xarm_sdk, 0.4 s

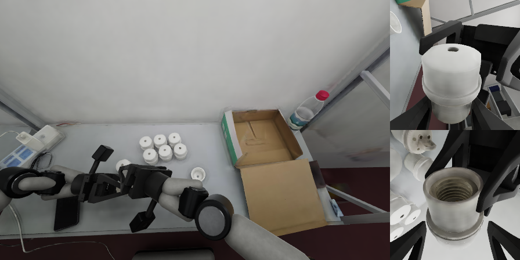R 437 52 159, 49 75 -45, -19 59 78, 66. L 394 68 137, -15 -99 3, -30 8 95, 39. Camera 299 -96 579, 53 -5 -84, -4 -100 3
right.set_servo_cartesian([436.6, 52.5, 158.6, 119.7, 26.0, 160.6])
right.set_gripper_position(623)
left.set_servo_cartesian([393.8, 68.4, 136.9, 88.0, -18.0, -8.1])
left.set_gripper_position(372)

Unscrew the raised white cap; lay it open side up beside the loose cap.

right.set_servo_cartesian([439.0, 55.1, 155.2, 118.7, 27.3, 159.7])
right.set_gripper_position(630)
left.set_servo_cartesian([393.4, 67.9, 137.1, 87.9, -17.8, -8.1])
left.set_gripper_position(0)
